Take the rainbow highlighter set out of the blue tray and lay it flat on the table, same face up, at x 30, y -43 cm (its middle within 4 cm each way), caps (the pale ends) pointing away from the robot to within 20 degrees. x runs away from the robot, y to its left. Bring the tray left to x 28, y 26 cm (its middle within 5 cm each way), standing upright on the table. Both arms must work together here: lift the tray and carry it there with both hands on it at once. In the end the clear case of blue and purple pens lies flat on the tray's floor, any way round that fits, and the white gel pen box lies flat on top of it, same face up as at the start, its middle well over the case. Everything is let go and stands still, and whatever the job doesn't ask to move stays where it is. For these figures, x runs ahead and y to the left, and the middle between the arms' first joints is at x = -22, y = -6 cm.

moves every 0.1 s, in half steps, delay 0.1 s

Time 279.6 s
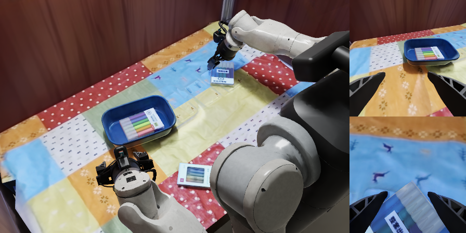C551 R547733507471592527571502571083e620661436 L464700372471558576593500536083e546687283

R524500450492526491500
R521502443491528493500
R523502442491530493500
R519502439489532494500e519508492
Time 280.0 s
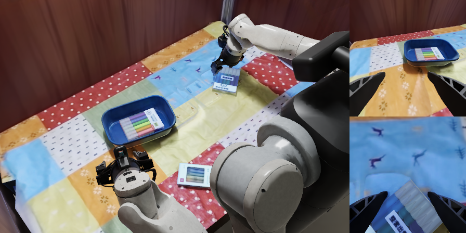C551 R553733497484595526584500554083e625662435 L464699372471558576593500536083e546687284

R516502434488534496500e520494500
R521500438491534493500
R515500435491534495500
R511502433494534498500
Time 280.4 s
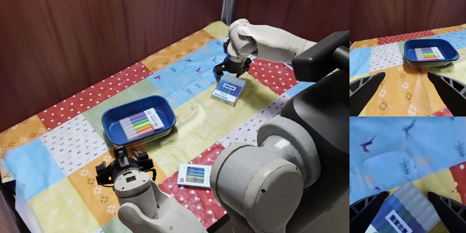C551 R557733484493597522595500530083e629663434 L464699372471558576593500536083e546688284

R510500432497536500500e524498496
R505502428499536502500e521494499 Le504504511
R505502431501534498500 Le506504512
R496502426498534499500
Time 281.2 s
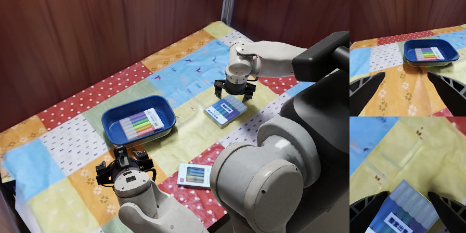C551 R556733457504598520598500481083e631663433 L464699372471558576593500536083e547688285

R474500452500502500500
R467498444e464478520
R474500455e471476521
R476498466 Le505504514
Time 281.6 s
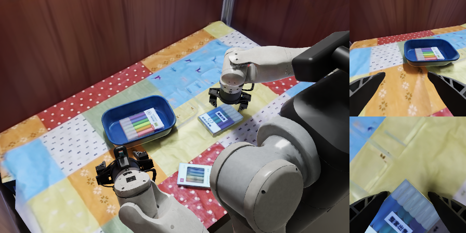C551 R551733446504598520598500478083e626660436 L464699372471558576593500536083e547688286

R468498460 Le506506515
R461500452
R468500460e457484510
R472500468e459482511
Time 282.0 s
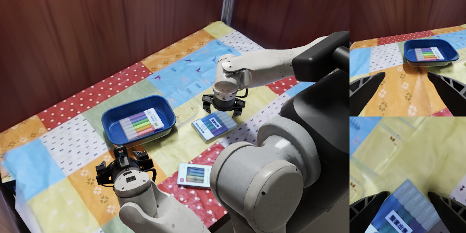C551 R544733438504598520598501478083e619659438 L464699372471557576593499536083e548689287

R470500470
R472500474 L500500500500500500460
R480500477 L500500500500500500460
R492494494e480470512 L500500500500500500460
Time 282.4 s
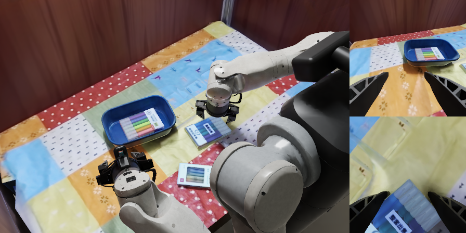C551 R539733433504598521598501479083e612657439 L464699372471558576593500536061e548689288

R499488504e488460519 L500500500500500500460e505504514
R502466520 L500500500500500500462e506506515
R503456512 L499498502500500500477
R501456508
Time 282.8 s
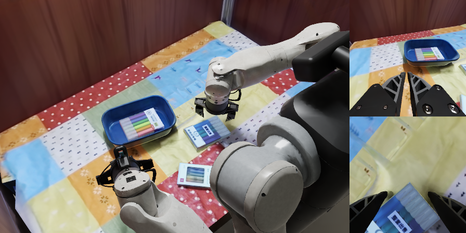C551 R539729433504598520598500479083e610651441 L464699372471558576593500536003e548689289

R499464507e495454516
R499478504e492452517
R501480508503500500460
R503482500501500498460 Le509504515
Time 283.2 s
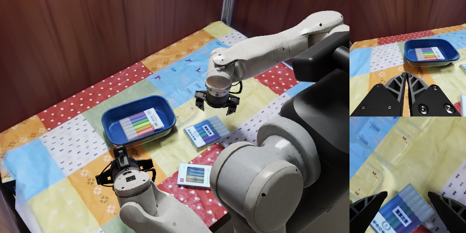C551 R538723435504598520598501479077e610644444 L464699372471558576593500536000e548689289

R501482498500500500474 Le509504517
R501486498500500500493e493462509
R500488500e490456510
R501486506
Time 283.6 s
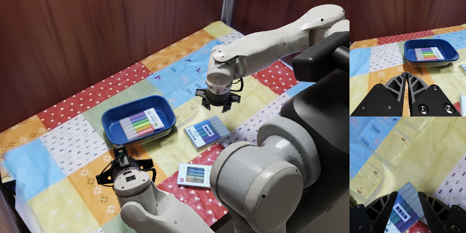C551 R539720434504598520598500478044e609640445 L464699373471558576593499536000e549690291

R500488500
R501490498
R501490498e496476505
R501494498e498478503 Le507504513
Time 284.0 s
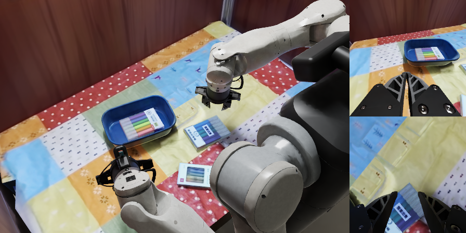C551 R539718434504598520598500478044e608636445 L464699372471558576593500536000e549690291

Le507504513
hold
hold
hold
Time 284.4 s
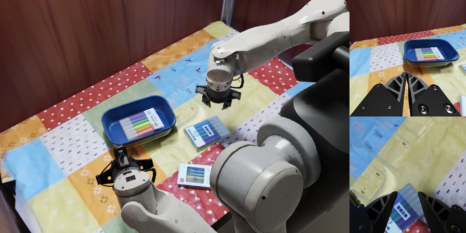C551 R539717435505598521598500478044e608634446 L464699373471558576593500536000e549690293

hold
hold
hold
hold
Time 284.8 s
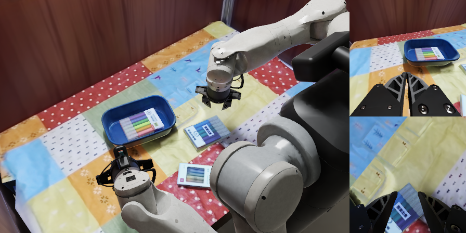C551 R539717435504598521598500478044e608634446 L464699372471558576593500536000e549690293

hold
R493500499500490500500
R486500502500480500500
R479498504500470500500
R474498508500464500500
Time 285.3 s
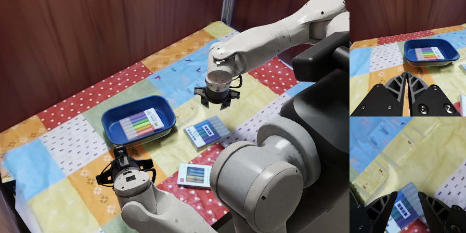C551 R537717434502598521599500489044e607634446 L464699372471558576593500536000e549691293

R471498508502462501500
R472500506502464501500
R474500505500464500500
R472498506500462500500
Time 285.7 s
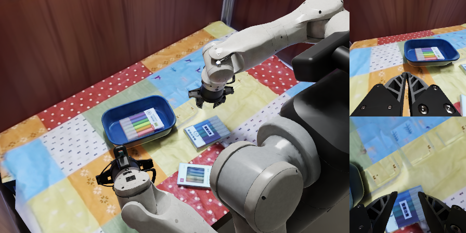C551 R531717435496598520599501517044e605632446 L464699372471558576593500536000e549691293

R471498508502462501500e487482500
R471498508502464501500e487482500
R473498509503464500500
R474498508502464501500
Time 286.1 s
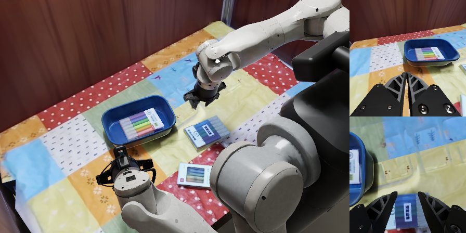C551 R525716435489598519590501544044e603630445 L464699372471558576593500536000e549691293

R474498508500462500500
R474498508501462498500
R471498508502464501500
R472500506502464501500
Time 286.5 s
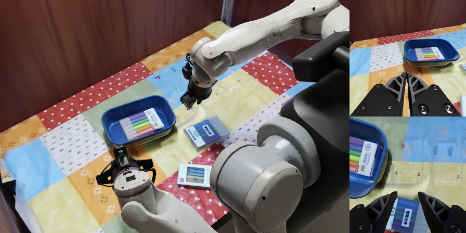C551 R519716436484598515573501568044e600628445 L464699372471558576593500536000e549691293

R474500508502464501500
R474498508502464501500
R473498509501464498500
R471498508501462498500
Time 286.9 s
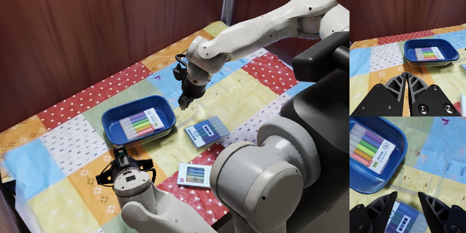C551 R513716436480597510552502586044e598627444 L464699372471558576593500536000e549691293

R471498508502464501500
R474500508502464501500
R472500506500464500500
R474500505500464500500
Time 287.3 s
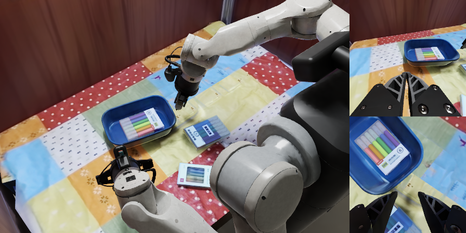C551 R507716437477597505525501597044e594627443 L464699372471558576593500536000e549691293

R472498506500464500500e472476491
R474498505500464500500e464464487
R475496516504464501500
R476498514503464500500
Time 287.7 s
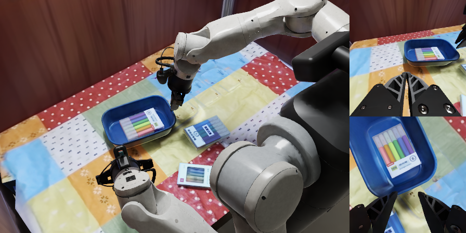C551 R502715436476597498497501600044e588623441 L464699372471558576593500536000e549691293

R474500510503466500500
R476498512502470501500e458464475
R484498511502478501500e466468479
R490498520506484499500
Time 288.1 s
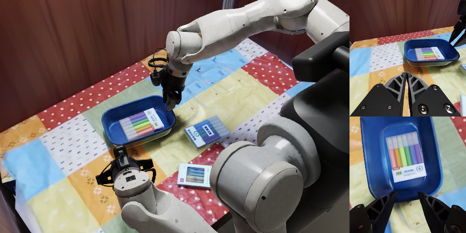C551 R496715436476597492473502596044e581619437 L464699372471558576593500536000e549691293

R490500513503486500500
R489500507501486498500
R489498507501488498500
R489498507502490501500
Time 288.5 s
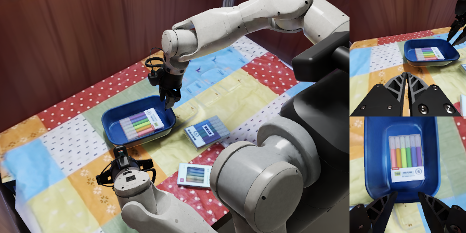C551 R495715438478597490462501592044e577617435 L464699372471558576593500536000e549691293

R492498507502490501500
R492500507502488501500
R494498505502494501500
R498500506
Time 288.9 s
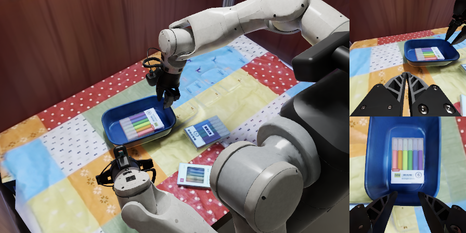C551 R493715438478597489455500589044e575617433 L464699372471558576593500536000e549691293

hold
hold
hold
hold
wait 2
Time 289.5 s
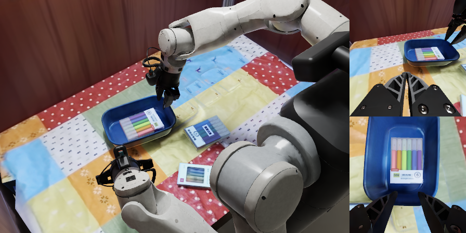C551 R493715439478597489455500589044e575617433 L464699372471558576593500536000e549690293

Le501500498
L498502499500502500500e495498491
L497504498499506502500e486496479
L495510494495508504500e477492467
L495512494495510504500e469488458
L495512494495514504500e461482449
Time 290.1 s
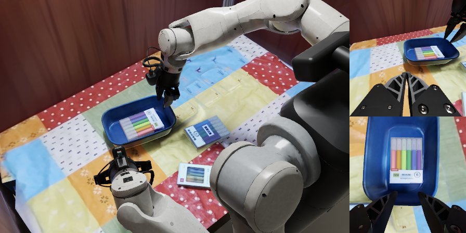C551 R493715439478597489455500589044e575617433 L463700372473558577595502532000e546689288

L493514492492516504500e450476444
L492516491490518503500e443470440
L492518491489518501500e438462439
L491520488489518501500e432452437
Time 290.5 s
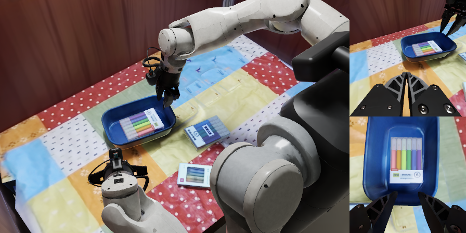C551 R493715439478597489455500589044e575617433 L461702371481561576598506520000e535684277

L491518488490518500500e428442439
L490518487488518499500e422434444
L486516489487518497500e416426452
L485516491486516495500e410418463
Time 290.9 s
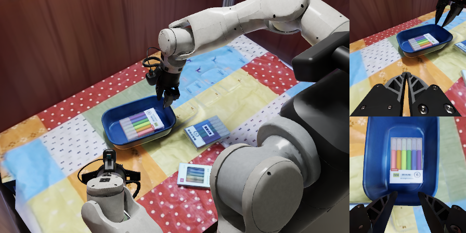C551 R493715439478597489455500589044e575617433 L459704369490566574600507507000e520672266

L482514494486516495500e410410473
L481514495485514493500e410404486
L479512501485510493500e410400501
L477510507484508495500e412398515
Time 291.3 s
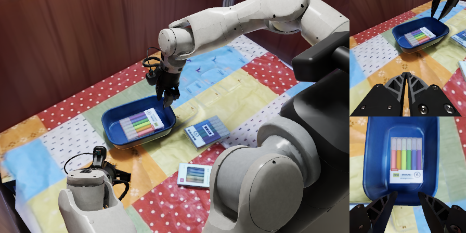C551 R493715439478597489455500589044e575617433 L456705369501573569600503496000e501653262

L477508513484508495500e416398531
L476508522484506495500e420402547
L475510529485502496500e428406560
L476508537487500497500e434412573
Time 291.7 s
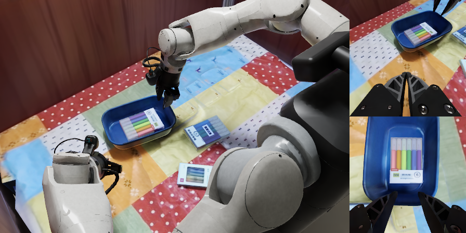C551 R493715439478597489455500589044e575617433 L451706374507579561600498491000e484633269

L480508545487500497500e442420584
L483510555488500499500e449426595
L483510558489498501500e460436601
L491514564489498501500e468446604
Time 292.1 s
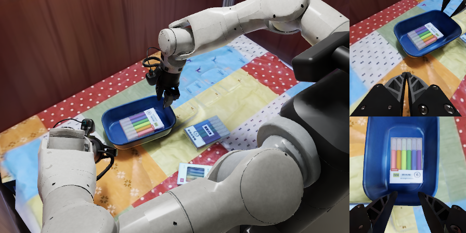C551 R493715439478597489455500589044e575617433 L447707385508583555600496491000e473617286

L497518566490498503500e476456606
L501520567492498504500e486466603
L507522566493498502500e494474599
L513520565493498502500e499480596
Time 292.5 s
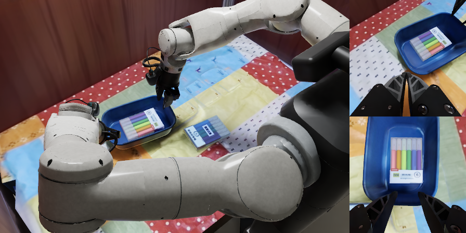C551 R493715439478597489455500589044e575617433 L448709399506586550600497492000e469608307

L513520561495498504500e504486586
L516520558498498503500e508492577
L518520549498498503500e510496569
L518518542e510498559
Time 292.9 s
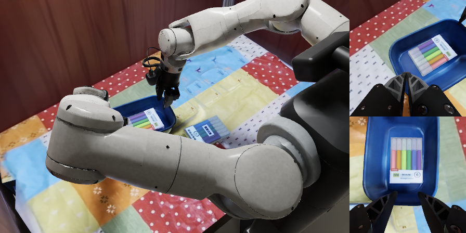C551 R493715439478597489455500589044e575617433 L451712412504588548600499494000e469605324

L514516534496498502500e510500546
L510512523e507502533
L507506513e505500519
L504504505e501500508
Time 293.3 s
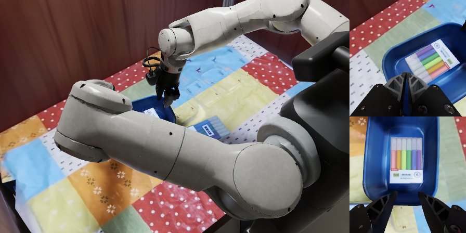C551 R493715439478597489455500589044e575617433 L454714418503588547600500494000e471605332

L500504500
L500504500
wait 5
R498508499 L500508500
R498516499 L502516501
